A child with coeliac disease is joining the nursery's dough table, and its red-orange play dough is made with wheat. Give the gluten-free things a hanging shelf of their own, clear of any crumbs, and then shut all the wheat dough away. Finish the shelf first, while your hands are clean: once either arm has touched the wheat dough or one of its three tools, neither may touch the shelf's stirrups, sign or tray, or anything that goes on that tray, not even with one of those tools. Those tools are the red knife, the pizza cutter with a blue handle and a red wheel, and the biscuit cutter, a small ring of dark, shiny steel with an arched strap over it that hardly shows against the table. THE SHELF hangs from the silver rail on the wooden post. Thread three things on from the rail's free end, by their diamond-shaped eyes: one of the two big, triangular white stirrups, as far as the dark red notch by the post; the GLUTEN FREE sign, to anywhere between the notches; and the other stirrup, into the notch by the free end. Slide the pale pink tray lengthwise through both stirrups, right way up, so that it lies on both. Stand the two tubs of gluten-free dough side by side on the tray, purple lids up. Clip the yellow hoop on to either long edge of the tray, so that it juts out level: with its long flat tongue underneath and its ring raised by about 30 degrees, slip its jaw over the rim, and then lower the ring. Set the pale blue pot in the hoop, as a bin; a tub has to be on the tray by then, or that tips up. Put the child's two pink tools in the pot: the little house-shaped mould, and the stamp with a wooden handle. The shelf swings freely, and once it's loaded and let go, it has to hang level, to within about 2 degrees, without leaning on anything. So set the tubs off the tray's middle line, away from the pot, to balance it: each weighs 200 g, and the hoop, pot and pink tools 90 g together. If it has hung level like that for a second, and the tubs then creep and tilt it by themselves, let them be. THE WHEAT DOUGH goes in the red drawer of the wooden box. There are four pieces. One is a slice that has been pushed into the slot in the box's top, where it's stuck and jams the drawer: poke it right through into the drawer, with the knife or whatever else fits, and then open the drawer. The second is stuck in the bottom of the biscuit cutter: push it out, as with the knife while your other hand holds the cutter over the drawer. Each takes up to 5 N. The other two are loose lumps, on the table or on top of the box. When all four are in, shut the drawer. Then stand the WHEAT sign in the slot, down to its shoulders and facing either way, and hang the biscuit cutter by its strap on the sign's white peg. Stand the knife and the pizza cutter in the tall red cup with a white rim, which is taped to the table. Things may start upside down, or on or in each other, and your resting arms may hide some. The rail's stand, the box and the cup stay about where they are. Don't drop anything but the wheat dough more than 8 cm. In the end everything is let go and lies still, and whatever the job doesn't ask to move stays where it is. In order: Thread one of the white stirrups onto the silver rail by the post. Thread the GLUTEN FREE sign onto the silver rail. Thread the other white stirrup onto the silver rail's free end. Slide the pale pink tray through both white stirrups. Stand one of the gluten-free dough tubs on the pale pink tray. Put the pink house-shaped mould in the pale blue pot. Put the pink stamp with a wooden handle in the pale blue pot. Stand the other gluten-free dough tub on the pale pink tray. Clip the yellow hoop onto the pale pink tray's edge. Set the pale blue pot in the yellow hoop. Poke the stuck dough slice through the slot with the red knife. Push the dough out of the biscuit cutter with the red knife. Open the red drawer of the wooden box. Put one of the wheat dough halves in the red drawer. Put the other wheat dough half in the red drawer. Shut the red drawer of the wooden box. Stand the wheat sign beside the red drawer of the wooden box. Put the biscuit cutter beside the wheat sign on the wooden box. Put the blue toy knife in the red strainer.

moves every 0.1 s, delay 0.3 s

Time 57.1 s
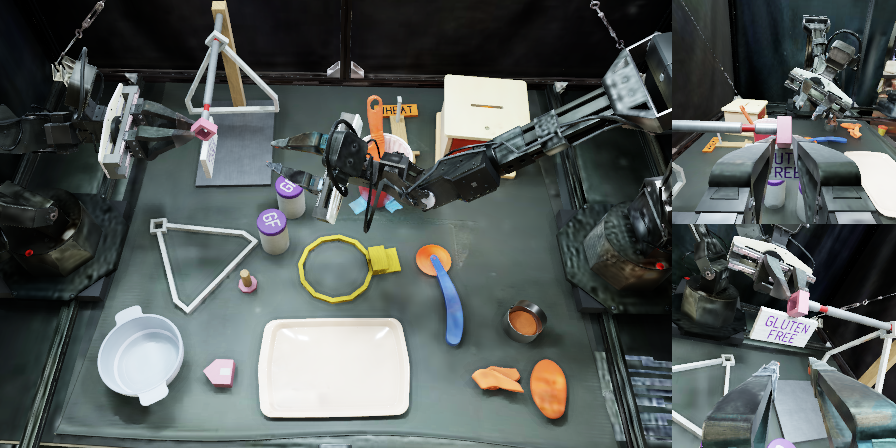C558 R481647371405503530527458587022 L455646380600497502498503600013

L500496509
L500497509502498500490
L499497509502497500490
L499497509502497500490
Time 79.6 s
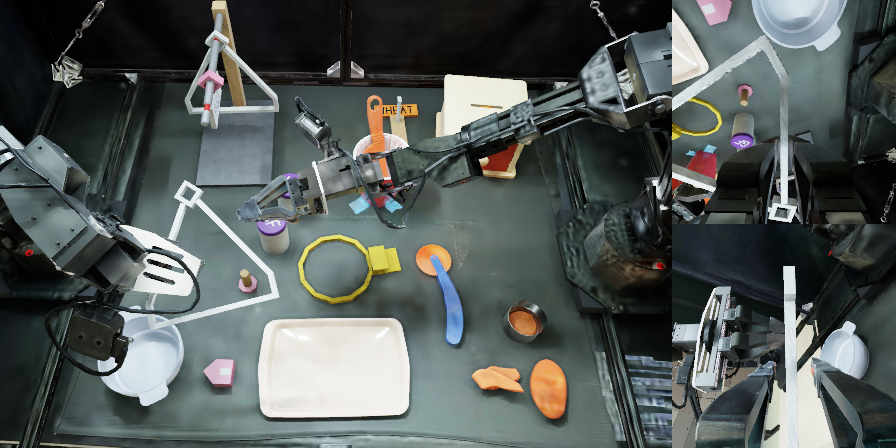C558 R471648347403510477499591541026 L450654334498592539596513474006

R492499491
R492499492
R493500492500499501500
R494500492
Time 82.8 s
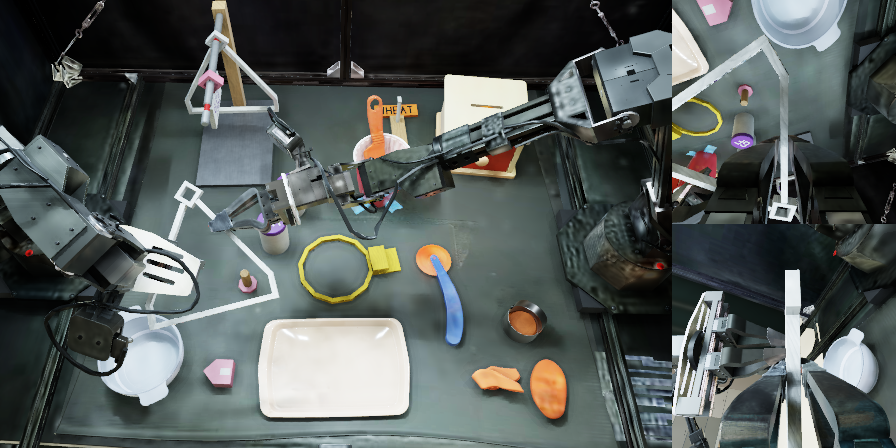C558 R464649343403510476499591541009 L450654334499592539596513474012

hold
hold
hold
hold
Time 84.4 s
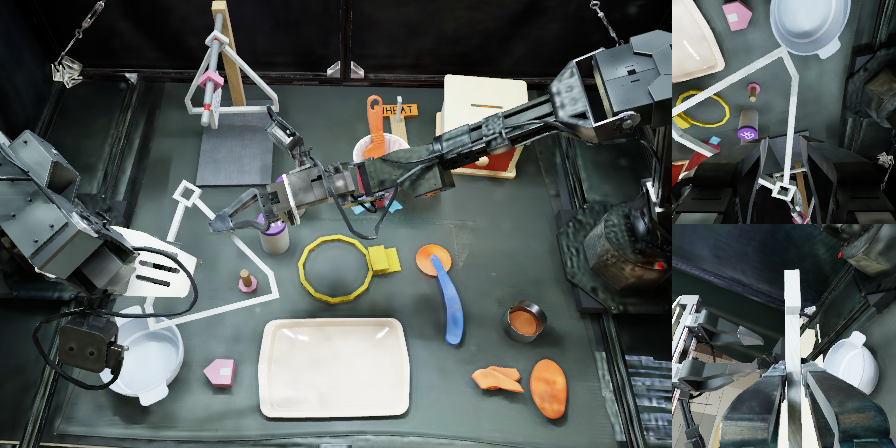C558 R463647344403507476494587549009 L454649325501594535598505483028

R496488519512504507493 L520538486495495495500
R497491516508503505493 L514529492497496497500
R497491516508503505493 L514529493497496497500
R497491517510504506493 L516533492496495496500
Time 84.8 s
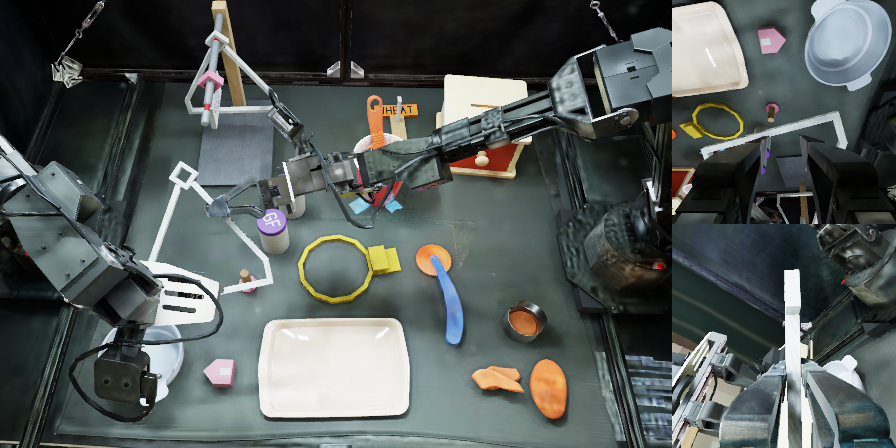C558 R462643348402502479489578561009 L461659319507595529599496488028

R497489518512504507493 L519538490496495495500
R497492515508503505493 L513529494497497497500
R497493516508504505493 L513530495498497497500
R497494517510504505493 L515534495497496497500
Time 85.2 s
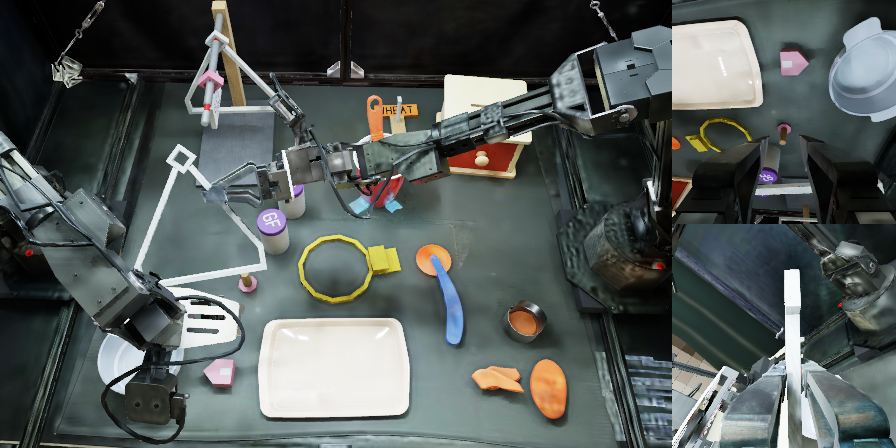C558 R462641352402498481485570570009 L465668315511596524599490493028

R497495518511504505493 L518540494496496496500
R497498517508504503493 L513529497497497497500
R496500519510505503493 L512530498497496497500
R496501521514506505493 L514535497497496497500
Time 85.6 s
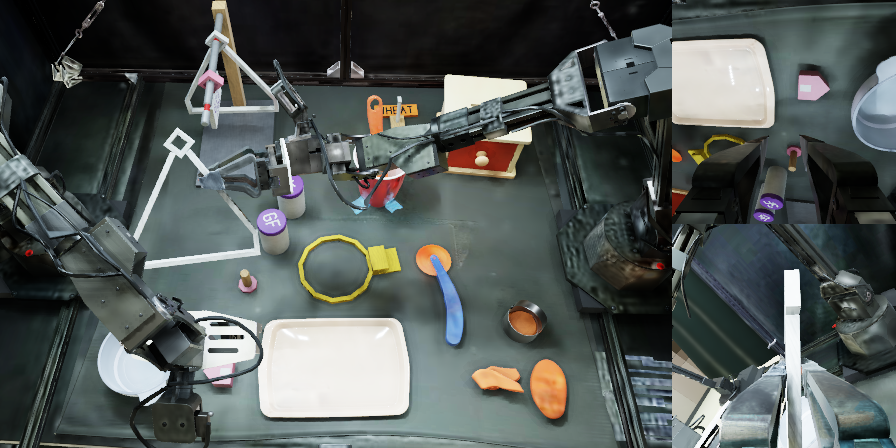C558 R461637355402494483483560578009 L471678312516597520599485496028

R496504518512505504493 L512530499497497498500
R496509521513505503493 L507520502498498499500
R495516525516507502493 L504513504
R496524529519508500493 L502509504
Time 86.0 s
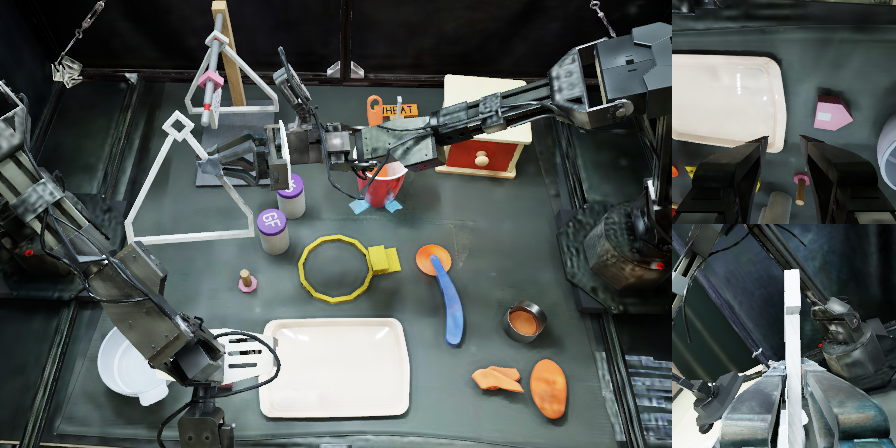C558 R461634360401489487483546587009 L476688309520597517598480500028

R497531531520508499493 L499507505
R499537528517507497493 L499505505
R501541525513506496493 L499504505
R503541521509505495493 L499504505
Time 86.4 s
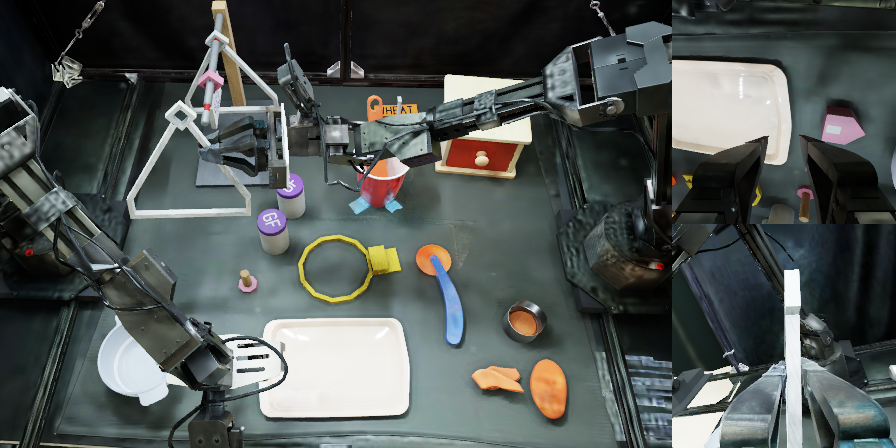C558 R460637366401488491488522597009 L477690309520597516598479500028

R503540517507504494493 L499504505
R503536515505503494493 L500503504
R504534512503503494493 L499502502
R504531511502502495493
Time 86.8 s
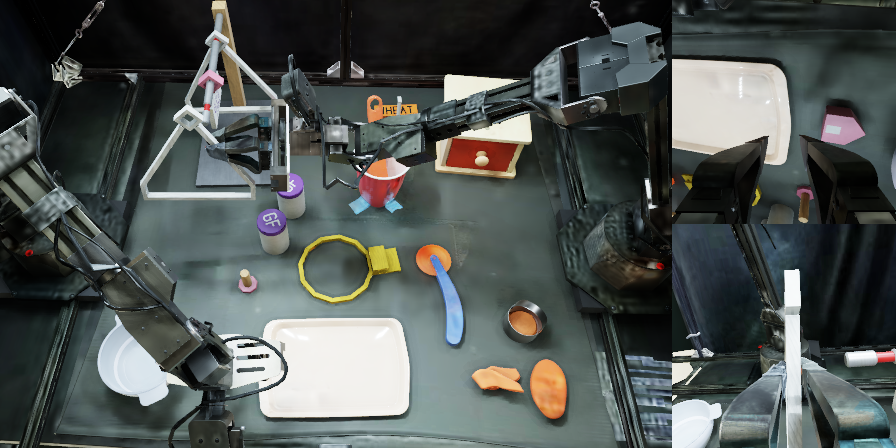C558 R460644372401490494493507600009 L477690309520597516598480501028

R504529510502502495493
R504529509501502495493
R504529509501502495493
R504528509501502495493
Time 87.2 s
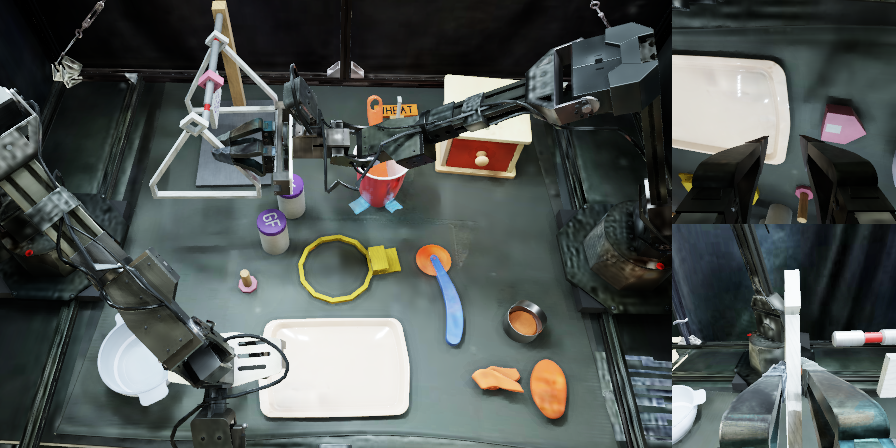C558 R461648374400492495495502600009 L476691310519597516598480502028

R503526509500502495493
R503523508499502496493
R503522507499502496493
R503522506499501496493
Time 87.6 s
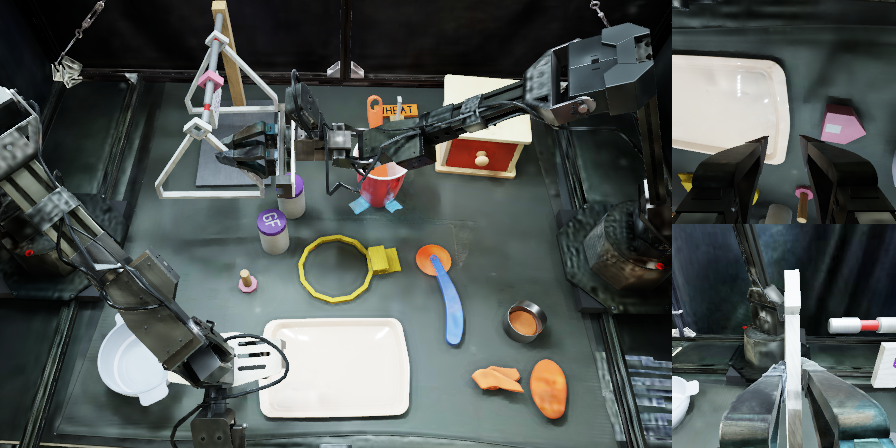C558 R461650375400493495495499600009 L476691310519597516598480502028

R502522506499501495493
R502520506499501496493
R502515504499501497493
R501510502
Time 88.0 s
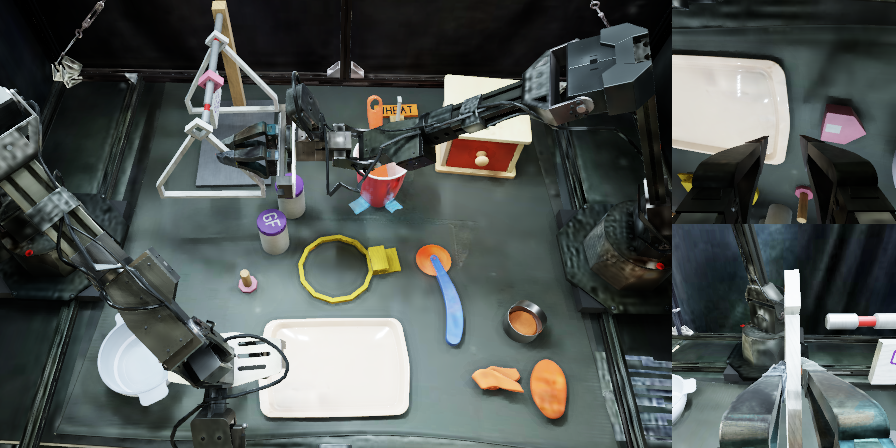C558 R462652376400494496496499600009 L476691310519597516598480502028

R501504501
R500502501
hold
hold
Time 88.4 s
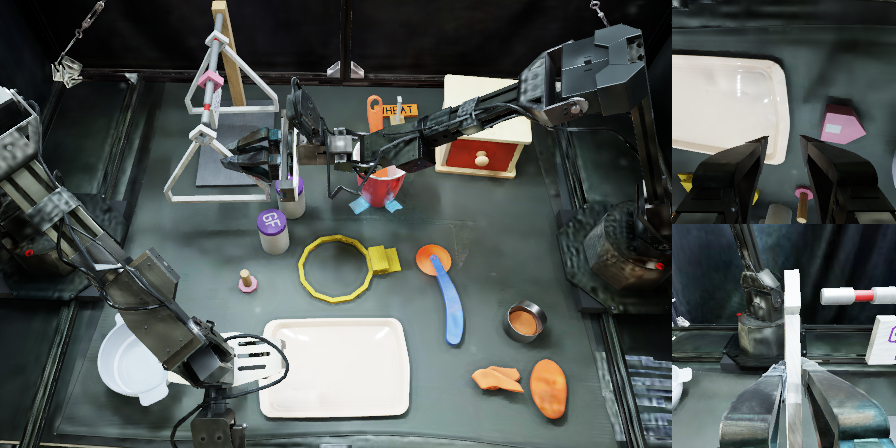C558 R462656377400497497497500600009 L476691310519597516598480502028

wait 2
R500499502
R500499504
R500499507500501501493
R500498508501502501493
R500498505
R500498502
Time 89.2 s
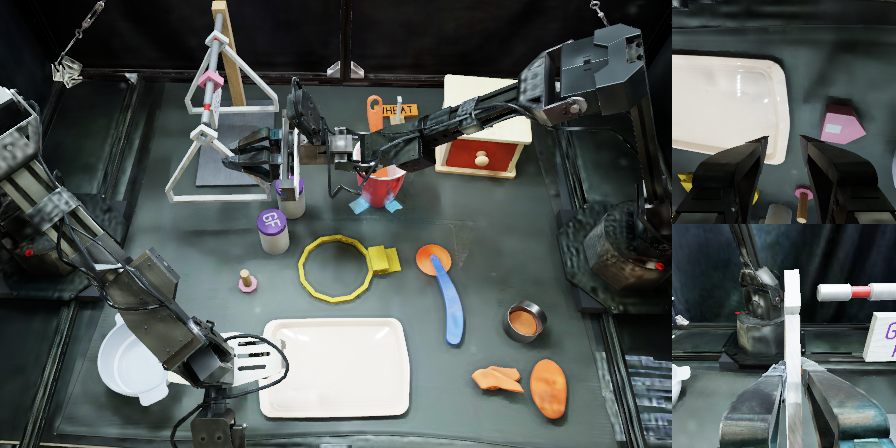C558 R462656379400497497497500600009 L476691310519597516598480502028

R499498501
R499498501
R499498501
R499498501
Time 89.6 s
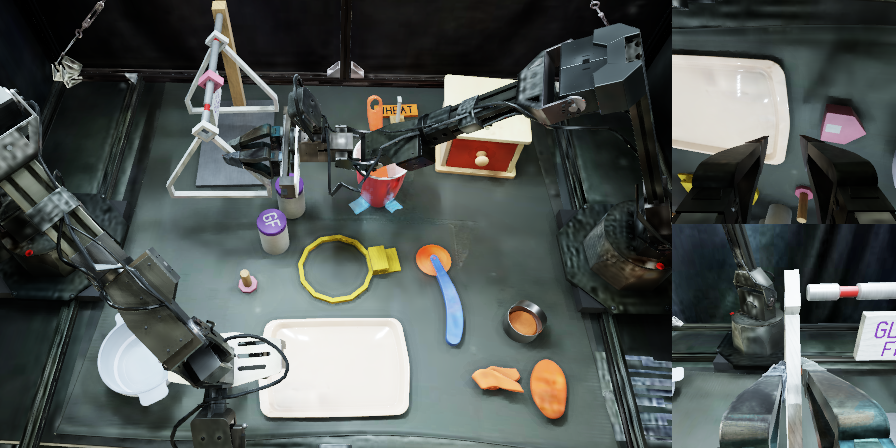C558 R462656380400497499499499600009 L476691310519597516598480502028

R499498501
R499498501
R499498500
R499498500
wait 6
R500499500499500501493
R500499501
R500499502
R500499505
R500500507
R500500508
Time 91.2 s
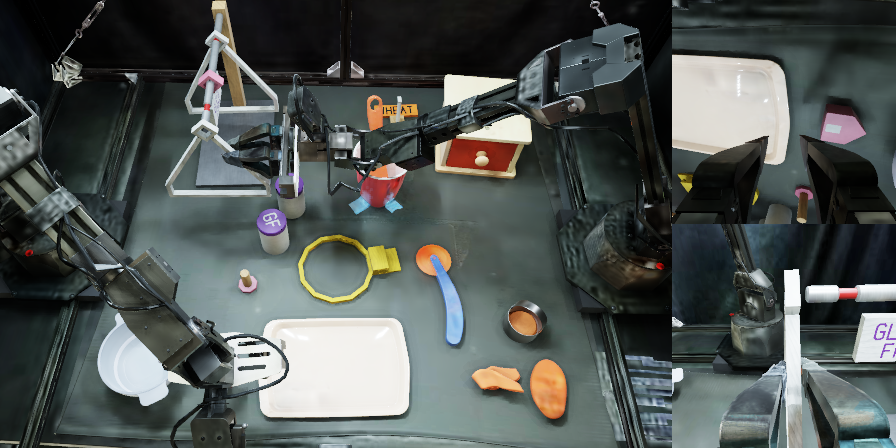C558 R462656380400496498498499600009 L476691310519597516598480502028

R500500508
R500499506
R500499505
hold
